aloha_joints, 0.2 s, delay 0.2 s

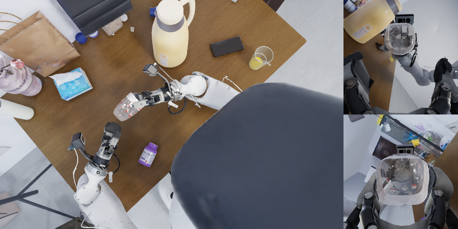R joints -76 -71 65 -93 5 -27 39, 411 28 243, 36 91 21, 50 0 -86, 71. L joints 87 -75 -92 -88 -19 -39 -69, 385 128 230, 37 -91 22, -51 0 86, 100. Camera 190 35 970, 13 -12 -98, -67 -75 0
[1.520, -1.301, -1.608, -1.539, -0.340, -0.674, -1.206, 0.83, -1.335, -1.231, 1.136, -1.617, 0.088, -0.472, 0.683, 0.59]

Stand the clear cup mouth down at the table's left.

[1.492, -1.340, -1.576, -1.546, -0.274, -0.647, -1.161, 0.73, -1.337, -1.233, 1.139, -1.616, 0.091, -0.475, 0.679, 0.57]
